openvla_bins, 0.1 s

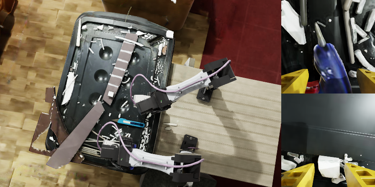R 53 49 1251, -17 10 98, 4 -99 11, 40. L -86 265 1212, -12 9 99, 20 -97 11, 66. Camera 1259, 0 -12 -99

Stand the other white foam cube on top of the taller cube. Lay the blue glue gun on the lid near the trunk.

128 128 128 127 128 128 95 128 128 128 128 128 128 163
